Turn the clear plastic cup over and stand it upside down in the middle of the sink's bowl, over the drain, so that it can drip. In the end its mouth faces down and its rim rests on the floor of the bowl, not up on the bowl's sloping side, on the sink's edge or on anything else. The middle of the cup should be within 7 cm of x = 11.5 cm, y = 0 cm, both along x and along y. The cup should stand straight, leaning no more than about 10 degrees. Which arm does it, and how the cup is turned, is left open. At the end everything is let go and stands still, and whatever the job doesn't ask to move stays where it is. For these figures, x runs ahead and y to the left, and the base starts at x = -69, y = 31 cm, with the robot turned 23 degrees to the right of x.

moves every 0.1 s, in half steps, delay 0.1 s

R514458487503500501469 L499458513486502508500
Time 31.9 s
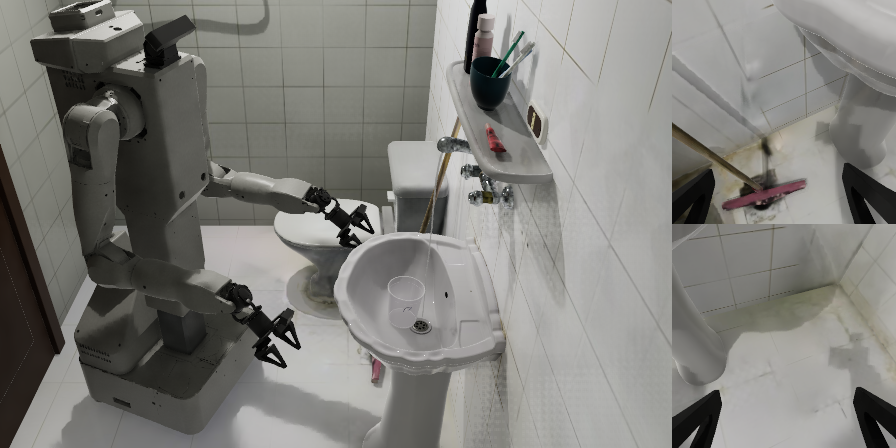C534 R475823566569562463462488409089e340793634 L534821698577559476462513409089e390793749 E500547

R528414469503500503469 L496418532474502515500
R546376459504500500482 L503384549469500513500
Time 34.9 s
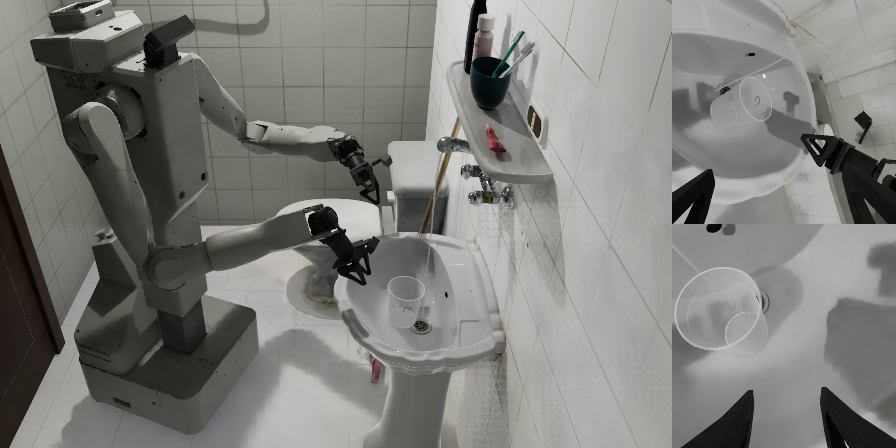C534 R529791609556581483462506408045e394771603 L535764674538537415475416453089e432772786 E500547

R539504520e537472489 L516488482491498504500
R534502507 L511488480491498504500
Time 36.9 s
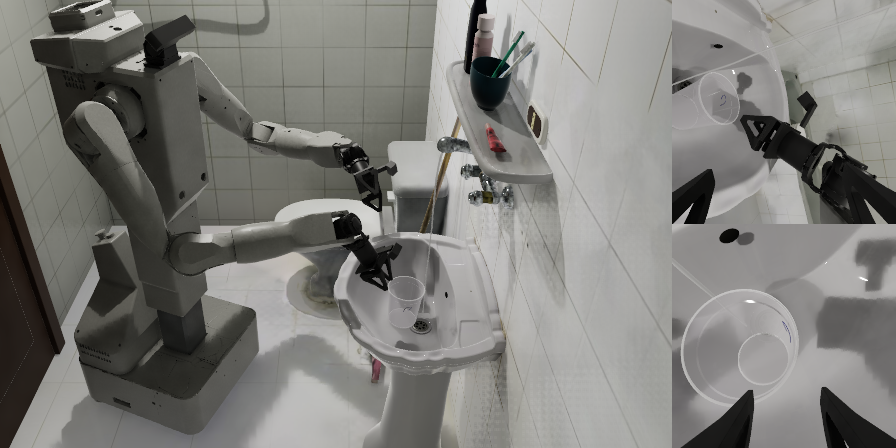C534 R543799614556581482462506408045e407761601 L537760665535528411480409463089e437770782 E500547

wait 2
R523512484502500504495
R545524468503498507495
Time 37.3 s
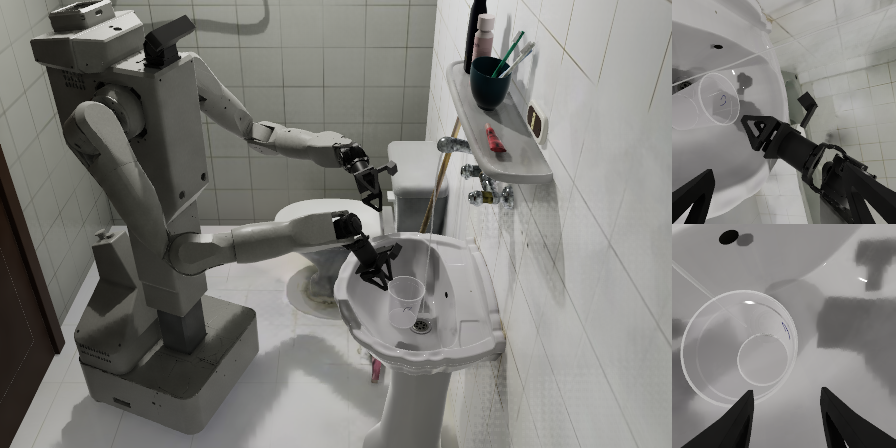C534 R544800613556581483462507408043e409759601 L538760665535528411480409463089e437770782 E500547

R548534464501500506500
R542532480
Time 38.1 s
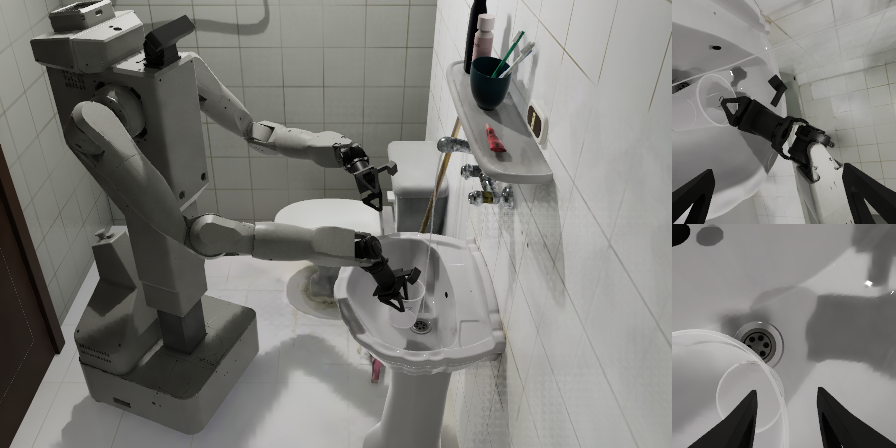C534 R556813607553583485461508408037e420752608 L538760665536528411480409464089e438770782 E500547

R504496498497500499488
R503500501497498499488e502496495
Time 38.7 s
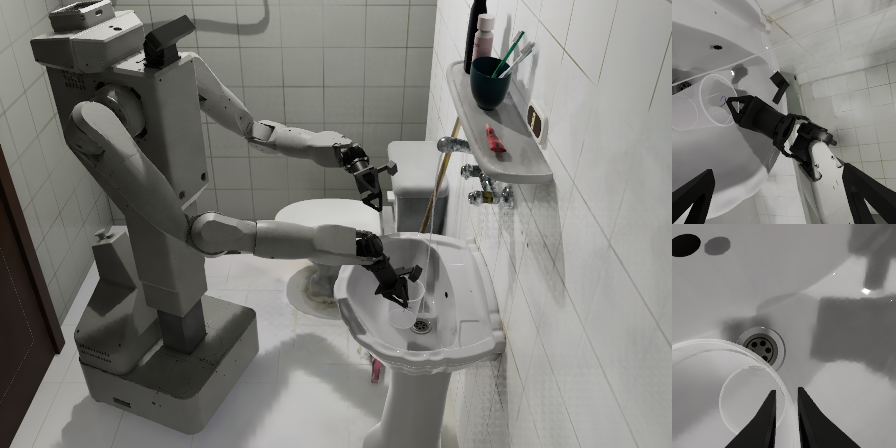C534 R557813607554583484462507408013e421751608 L538760665536528411480409464089e438770783 E500547

R498504501500500500493
R498502501500500500495
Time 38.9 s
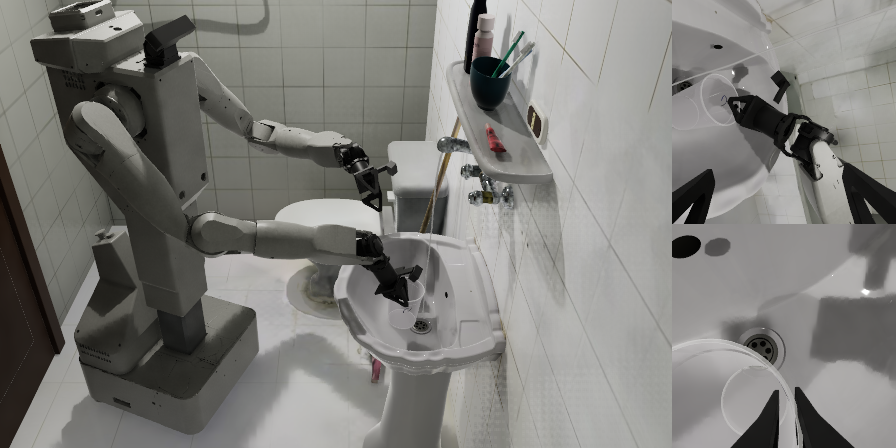C534 R557813607554583484462507408010e421751608 L538760665536528411480409464089e438770783 E500547

R497502499500500500495
R491474504513500495504 L504500498495500504500
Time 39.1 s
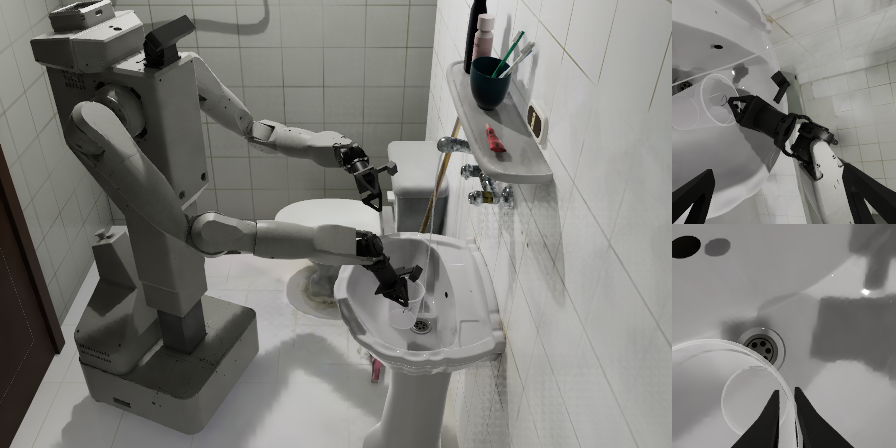C534 R557813607554583484462507408010e420751608 L538760665536528411480409464089e438770783 E500547

R485444506524500490500 L507500495492500506500
R485442500521502489500 L507500495492500506500
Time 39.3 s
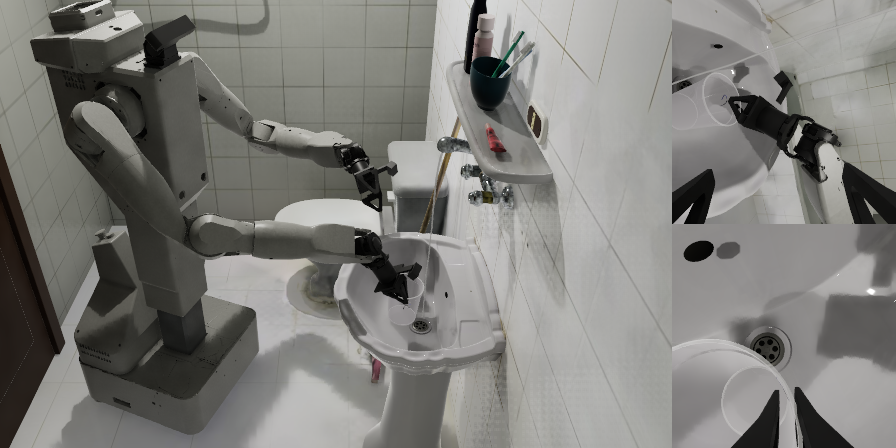C534 R556809609556582489462513408010e419752606 L538761665535527411481408465089e438770783 E500547

R484462494524502490500 L505500491490500507500
R486466502533500486500 L506496489487502505500
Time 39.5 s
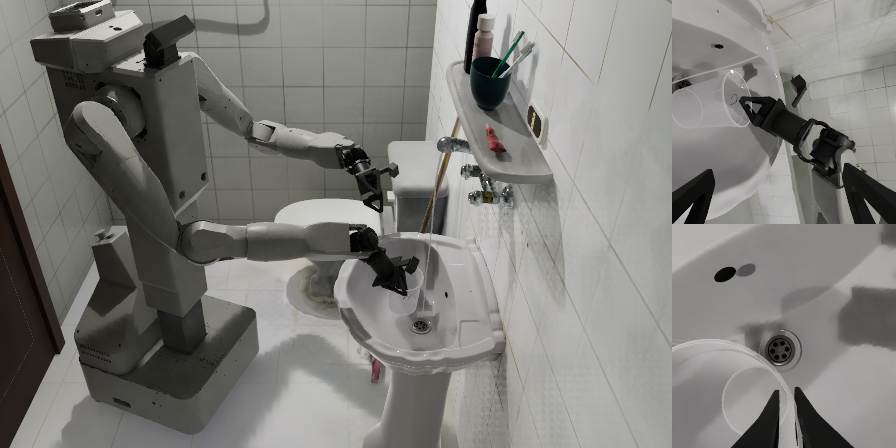C534 R555802609559580495462522410010e415753602 L539761665535526410483407467089e438770782 E500547

R486472508537500484500 L511498489485502506500
R485474500535502485500 L511498489486502508500
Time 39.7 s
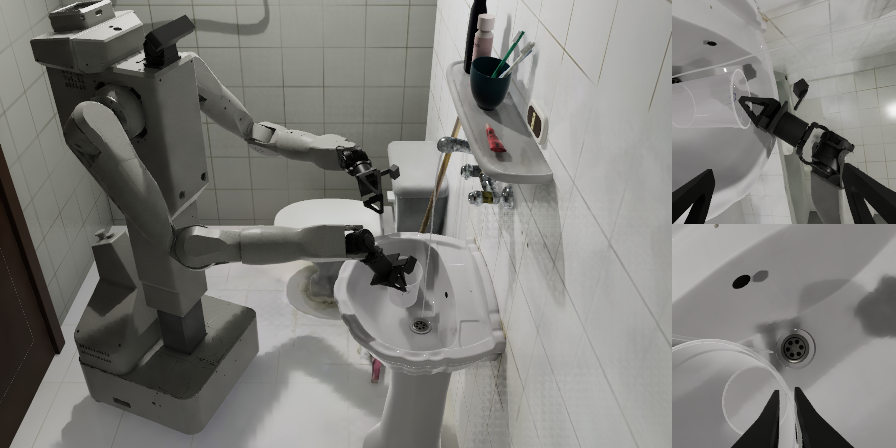C534 R554797610564576508465539415010e411756599 L540761664534522408485405472089e438771780 E500547

R489474500535502485500 L511498489488500507500
R490474502535500485500e468512476 L511496489488500507500
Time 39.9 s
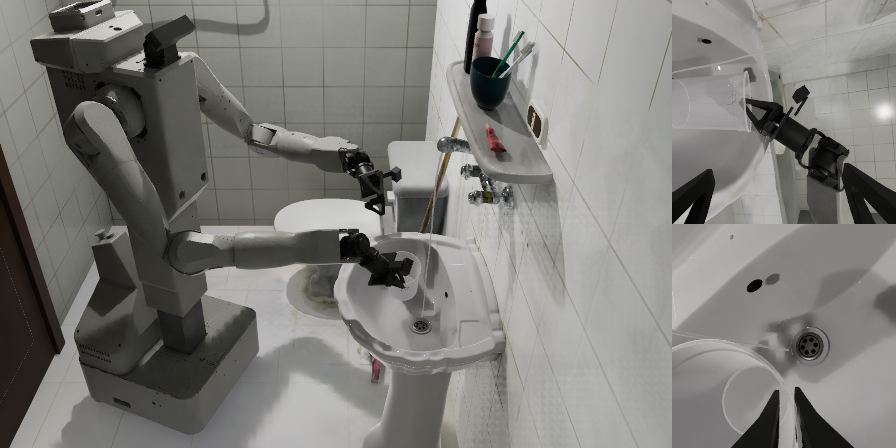C534 R553795610567573514466548419010e408757597 L540761663533520408487404475089e438771779 E500547

R491474504535500485500e471512478 L511494489486502508500
R491472499535502485500 L511496489485502506500
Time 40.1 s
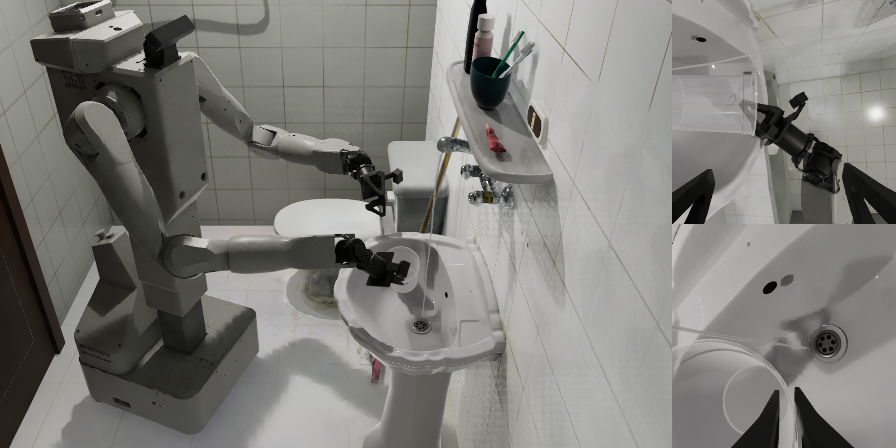C534 R552793610571566524469560426010e405758595 L541761662532517407490403479089e438772777 E500547

R493472499537502484500 L511496489485500506500
R491476504537502484500 L509498490488500507500
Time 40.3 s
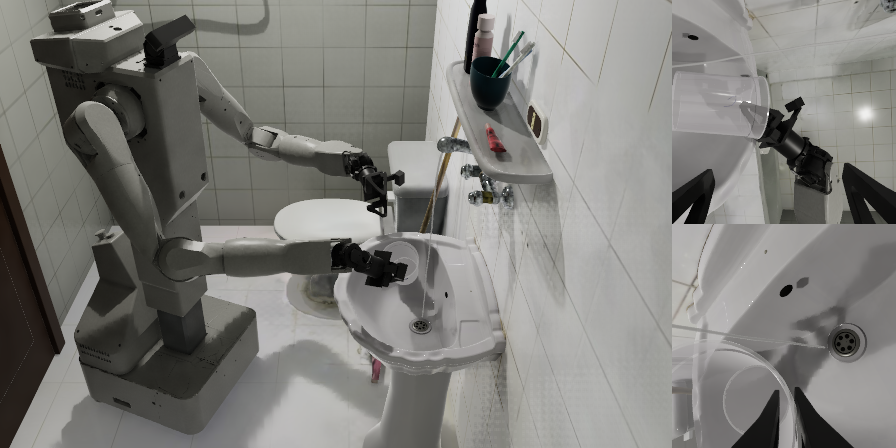C534 R552788610576556533473573437010e402760594 L543761661532512406492401485089e438773775 E500547

R489478505535500485500 L508498488488502507500
R491476504537500484500 L511496489486502508500e496514465
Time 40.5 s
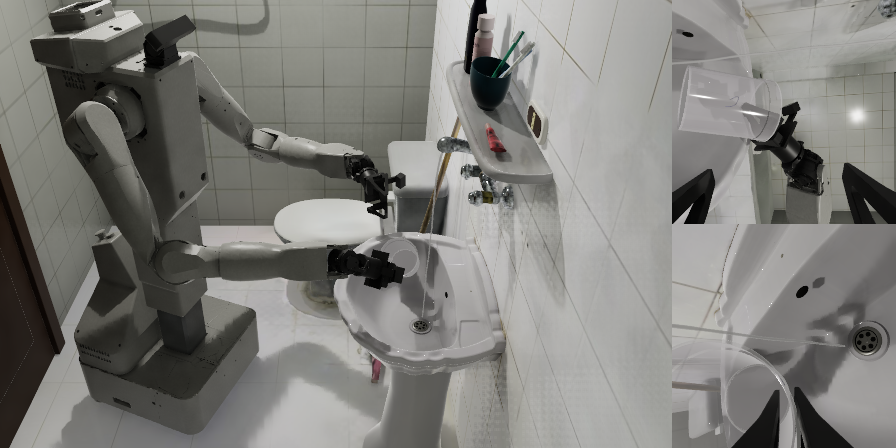C534 R551786610578550538476580445010e401762594 L543761660531510405494401487089e438773773 E500547

R492476501537502484500 L512496488486500508500e494516461
R493476503535502485500 L510498483486500508500
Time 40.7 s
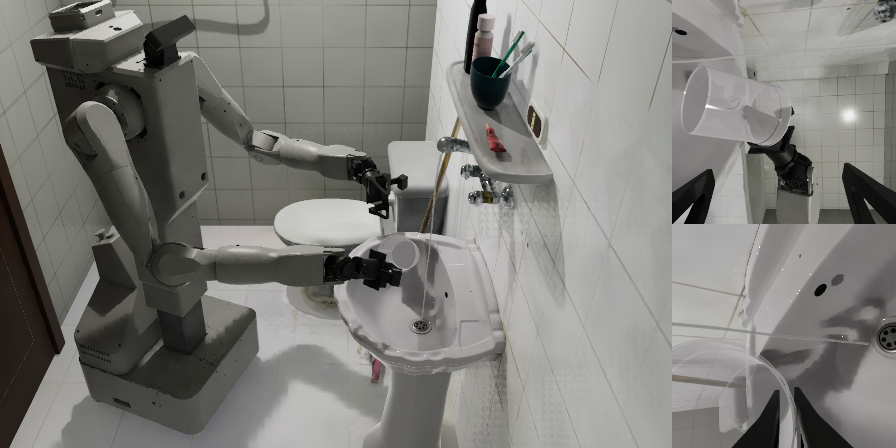C534 R551783610581539544481588456010e399763594 L545760660531507405497400492089e438774770 E500547

R492478506535500485500 L505502476489502505500
R490476507537500484500 L509500475491502504500
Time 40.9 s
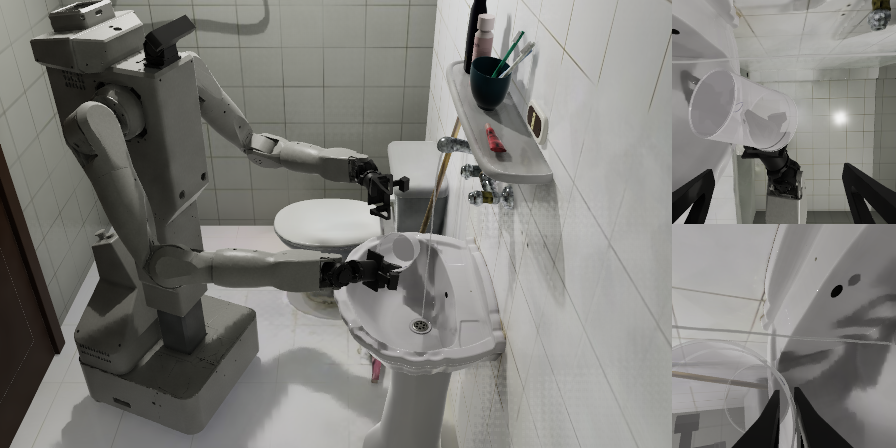C534 R550780610583529548486593467010e397765595 L546761659531504405499400496089e438775767 E500547

R492476508536500487500 L508498468
R493484509530500489500e491508504 L509496466
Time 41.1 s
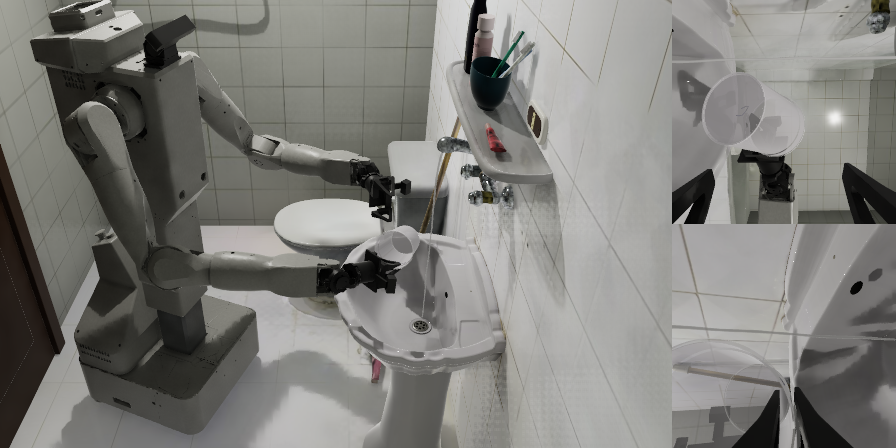C534 R549777609584518550491597479010e395766596 L547761657530502405500400498089e439776765 E500547

R498486510522500491500e494504500 L506494469
R499494503511500495500 L505496481
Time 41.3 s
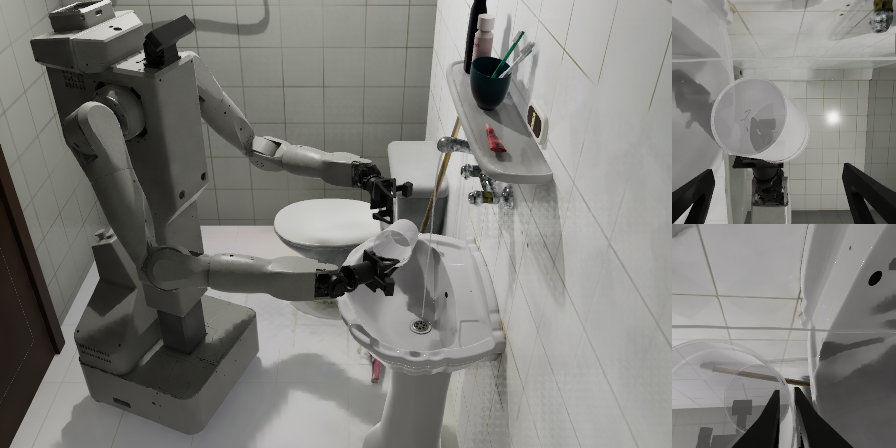C534 R548776611585510552495599490010e395767596 L547761653529501404501400499089e440775762 E500547

R498488496511500495500 L503500486e499506477
R499482498513502495500 L505502485e499506477
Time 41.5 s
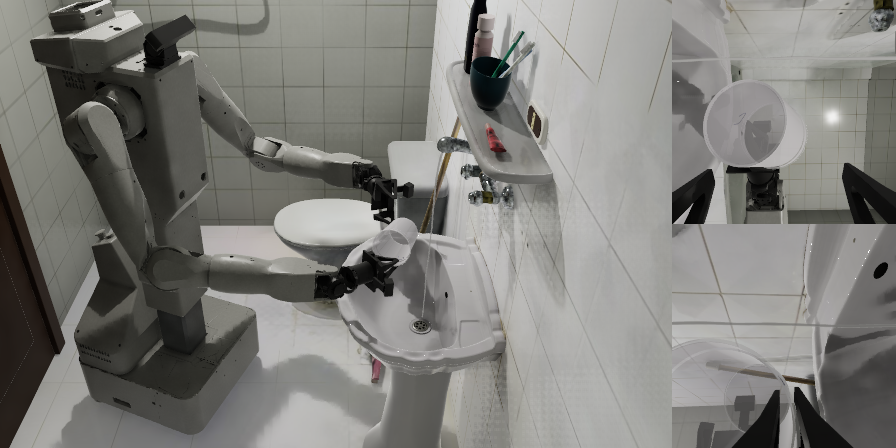C534 R548775611585507553496600493010e394768597 L548760652529501404500400499089e441775761 E500547

R498486501515502494500 L503500481
R497490503513500495500 L504498483
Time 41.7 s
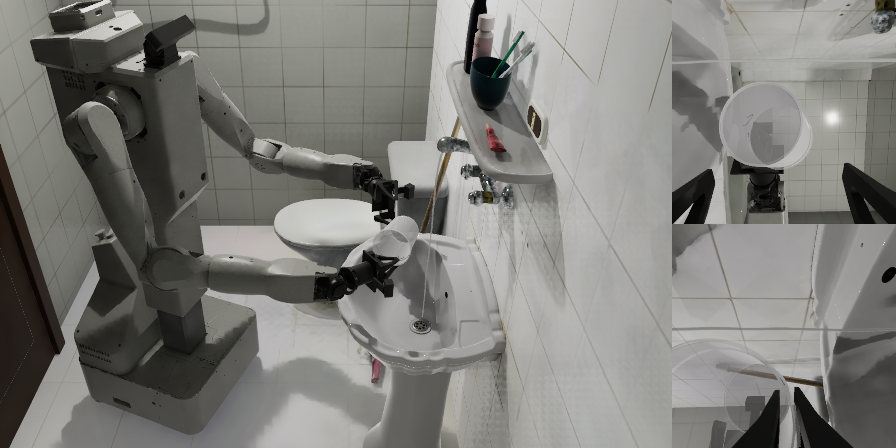C534 R548773610585503552498600497010e394768597 L548760651530501405501400499089e441776759 E500547

R497492508513500495500e499504503 L504498483
R499490507513500495500 L503500481
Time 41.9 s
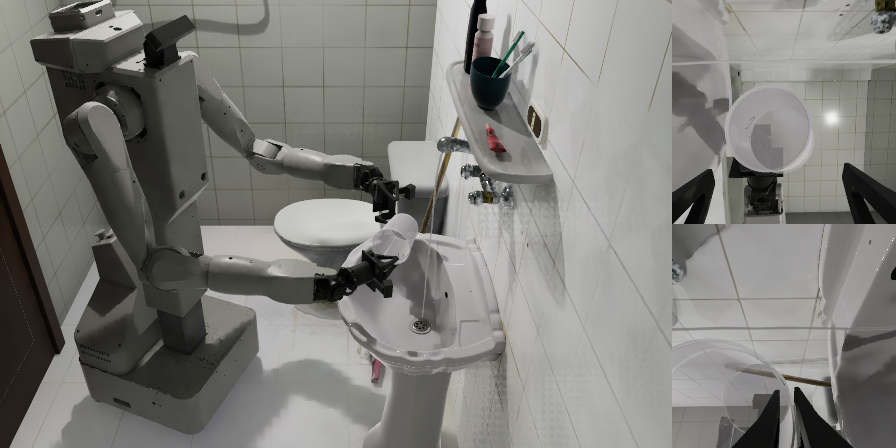C534 R548772611585498552500600502010e394768597 L549760649530501405500400499089e441776757 E500547

R498492501507500497500 L501500487
L500502494
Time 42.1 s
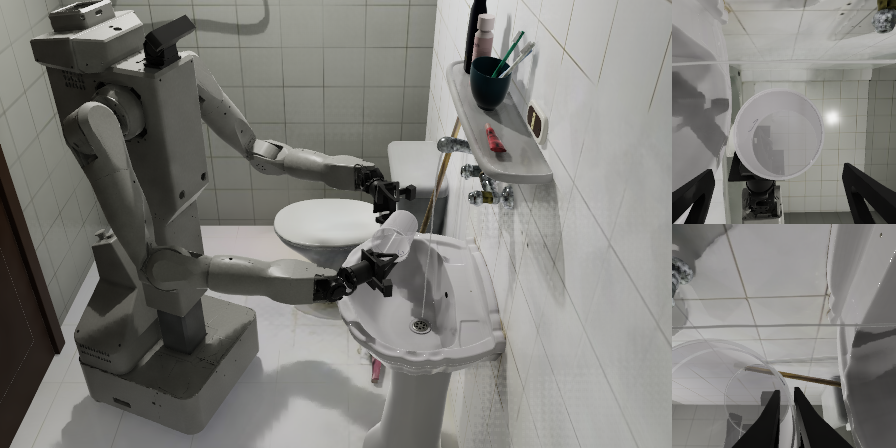C534 R548771611585496552501600505010e394769597 L549760648530501404500400499089e442776756 E500547

hold
hold
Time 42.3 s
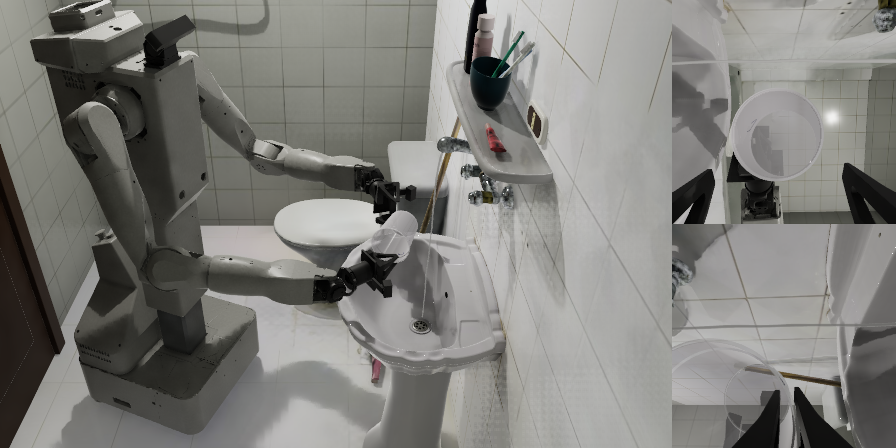C534 R548771611585496552501600505010e394769598 L549760648529501404500400499089e442776756 E500547

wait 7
L495500483
L491500465498500501500
L486500452
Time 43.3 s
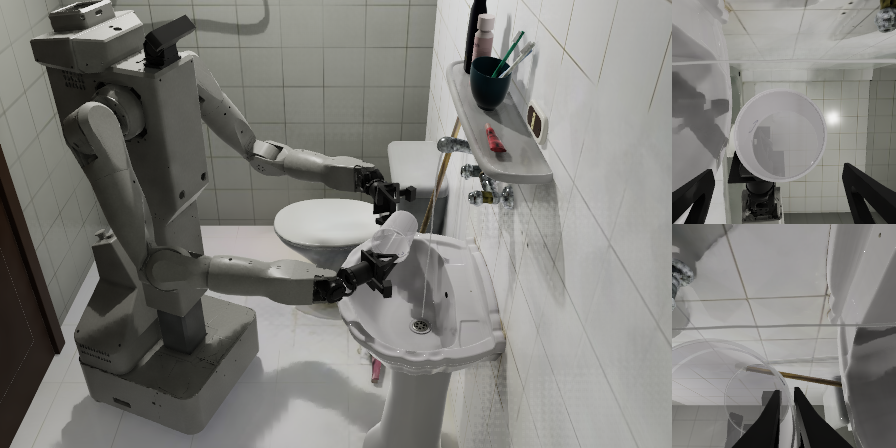C534 R548771611585496552501600505010e394769598 L549761646530501405500400499089e442776755 E500547

L485500450
L492496471496500500500
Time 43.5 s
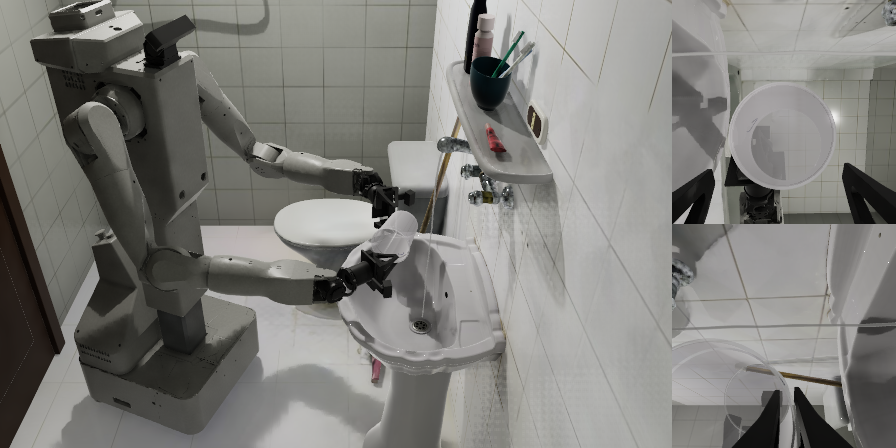C534 R548771611585496552501600505010e394769598 L547761641529501404501400499089e441776752 E500547

L507496480
L514500481
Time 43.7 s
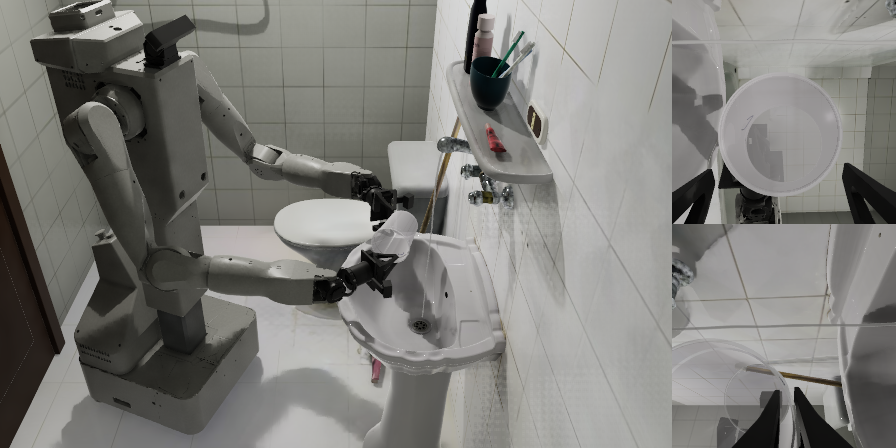C534 R548771611585496552501600505010e394769598 L547761638529499404501400501089e441777750 E500547

L516498480
L512492482
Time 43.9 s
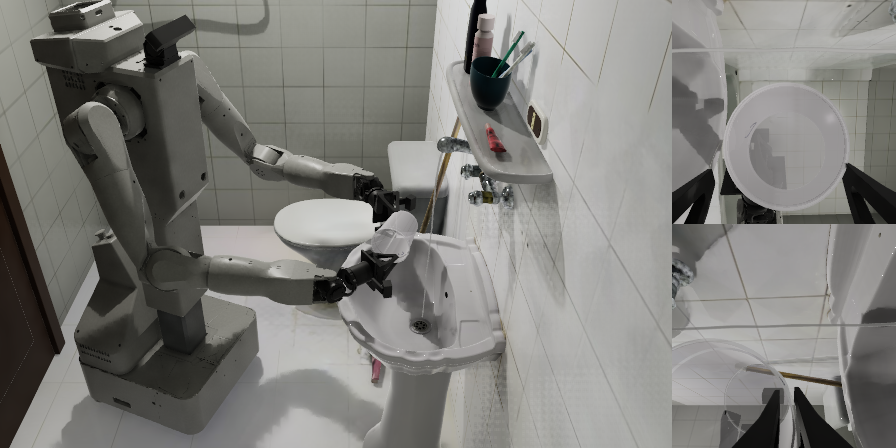C534 R548771611585496552501600505010e394769598 L549761637530499405501400501089e443776748 E500547

L512496486
L514498492
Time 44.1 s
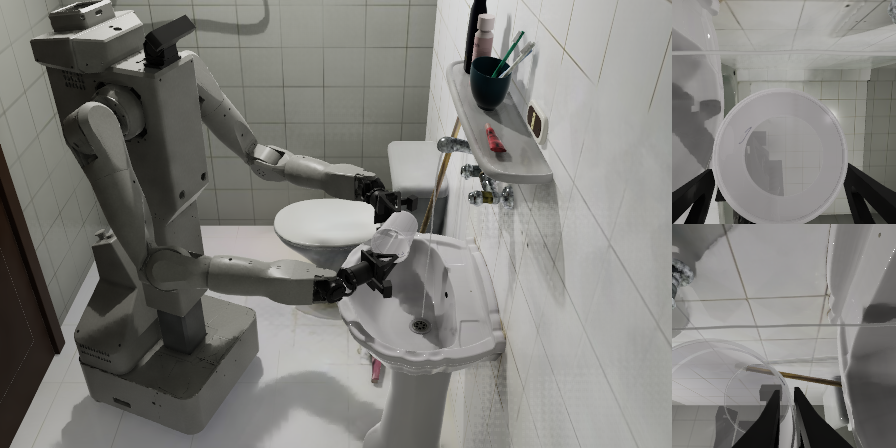C534 R548771611585496552501600505010e394769598 L550761635530499405501400501089e443775747 E500547

L515500494
L513498490
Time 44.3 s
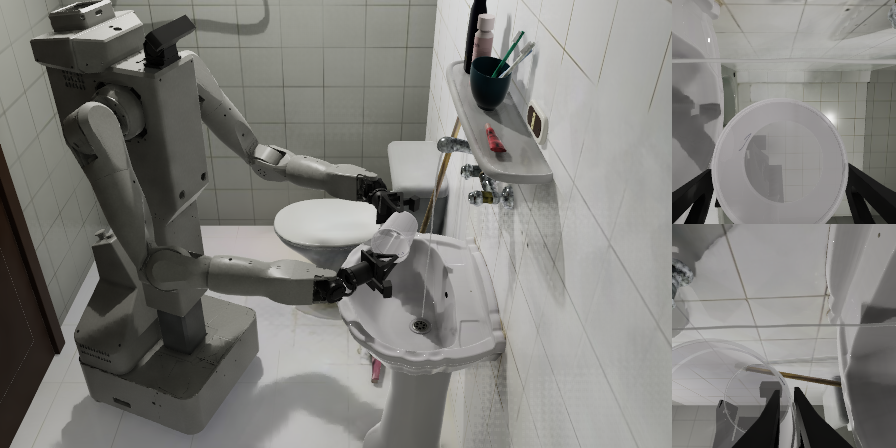C534 R548771611585496552501600505010e394769598 L552761635530499405501400501089e445775745 E500547

L509498492
L502498495500500500494
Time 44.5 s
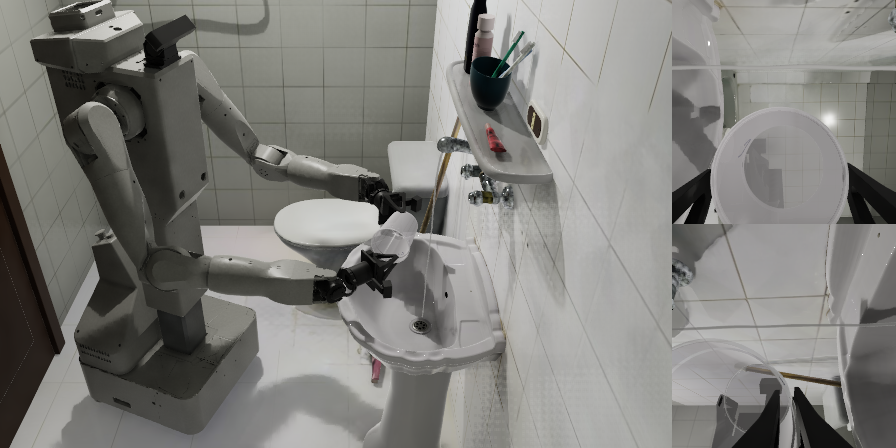C534 R548771611585496552501600505010e394769598 L553761634530499405501400501089e445774745 E500547

L498500496500500500494
L497500499500500500488
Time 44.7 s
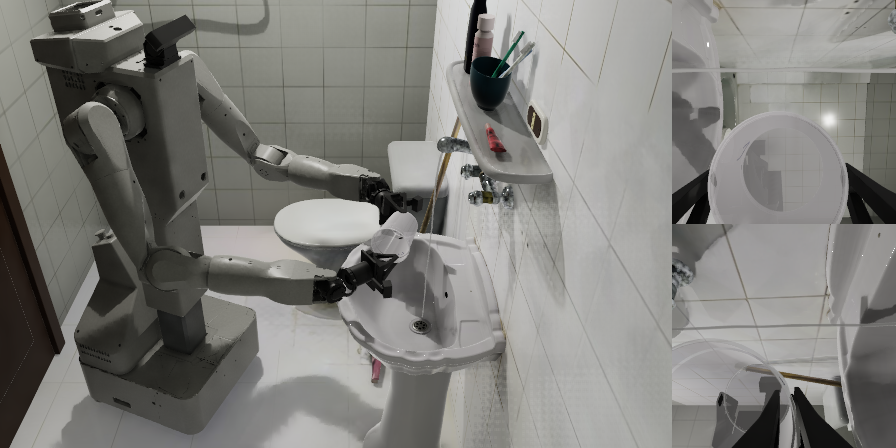C534 R548771611585496552501600505010e394769598 L553760634530499405501400501087e446774744 E500547

L497498497500502500494
L498498496500502500488
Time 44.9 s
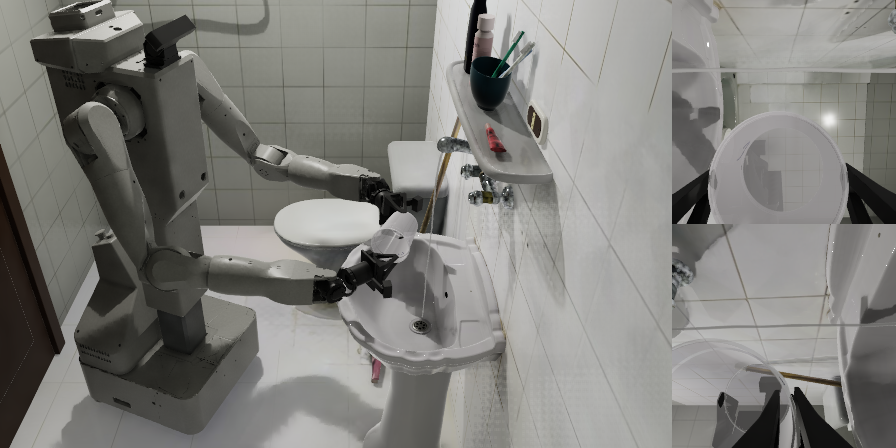C534 R548771611585496552501600505010e394769598 L553760634530499405501400501086e446774744 E500547

L499498498500500500494
L497500499500500500494
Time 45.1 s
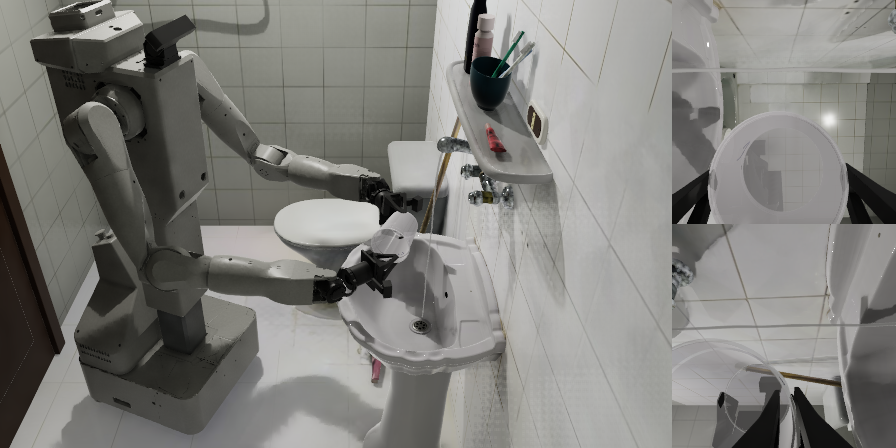C534 R548771611585496552501600505010e394769598 L553760634530499405501400501086e446774744 E500547

L497500499500500500494
L499500498500500500504
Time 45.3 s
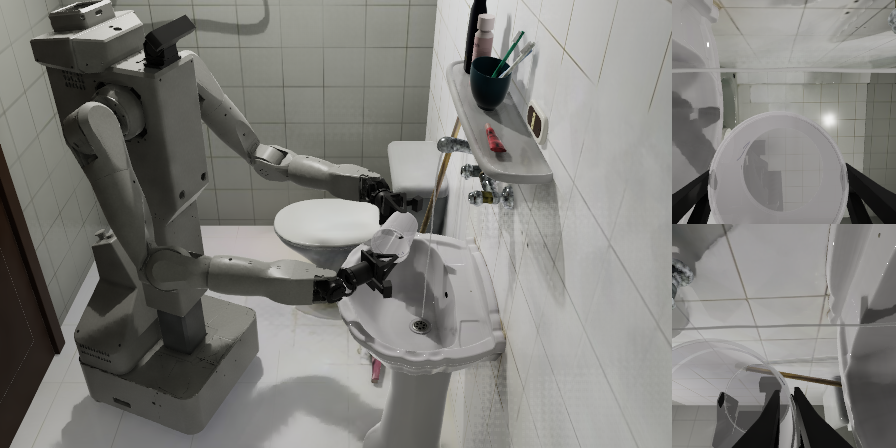C534 R548771611585496552501600505010e394769598 L553760634530499405501400501086e446774744 E500547

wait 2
R500500500500500500524
R500502500500500500524
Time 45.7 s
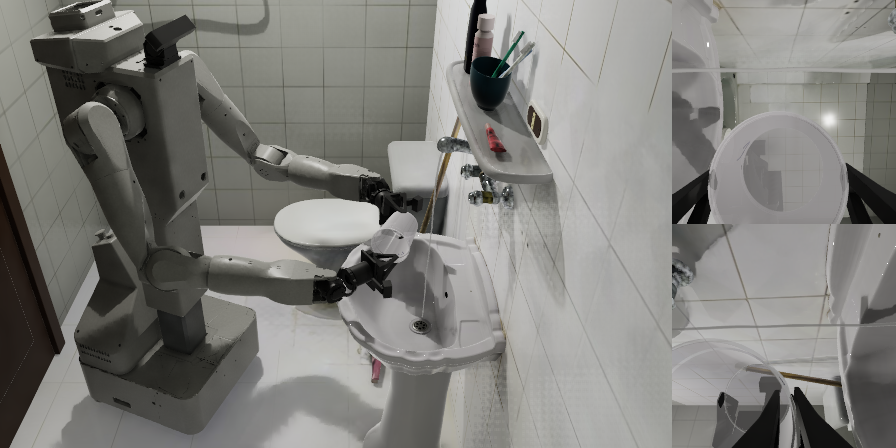C534 R548771611585496552501600506013e394769598 L553761634530499405501400501086e446774744 E500547

R500502500500500500516
L502498504
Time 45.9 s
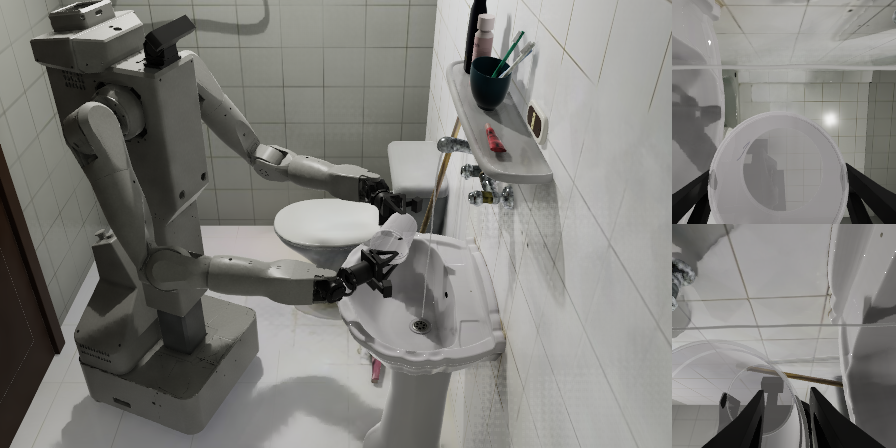C534 R548771611585495552502600506031e394769598 L553761633530500405501400501086e446774744 E500547

L502498504
hold
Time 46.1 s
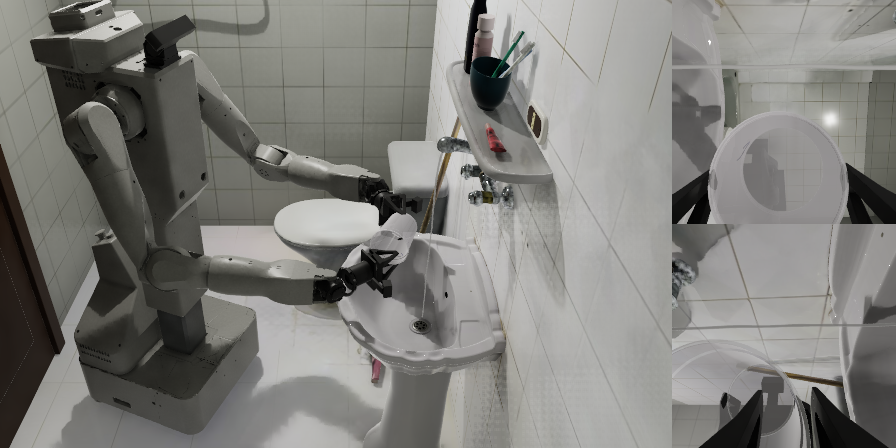C534 R548771611585495552502600506032e394769598 L553761633530500405501400501086e446774744 E500547

hold
R476504484 L502500499504500498500
R450504469 L504504498506500498500
R437510459 L504506498507500497500
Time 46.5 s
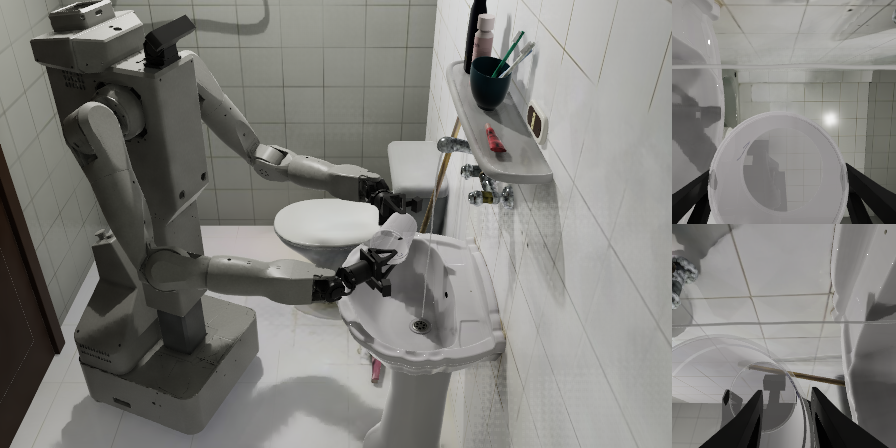C534 R546770611585494553503600506032e392769597 L553761633530500405501400501086e446774744 E500547

R445514456 L507518491522500491500
R456508468 L509530485534500488500
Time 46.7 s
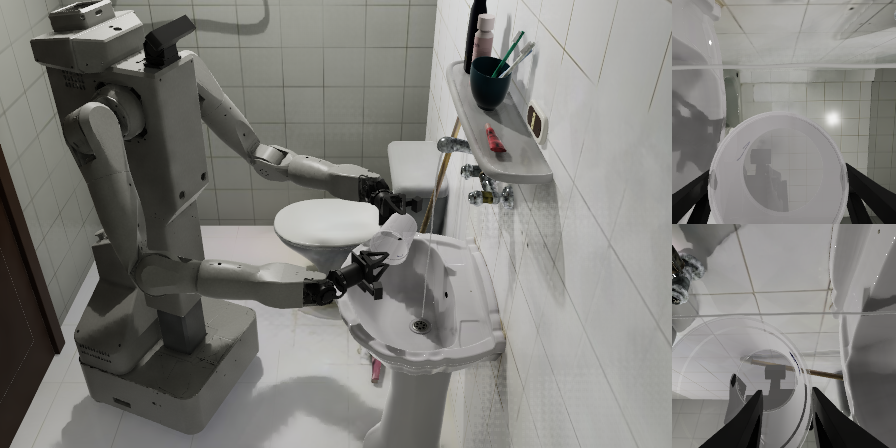C534 R540771607585495552502600506032e386771594 L552762632530503405499400497086e446773744 E500547

R466500482 L514528487539500484500
R470498486 L519520490536500483500e537470510
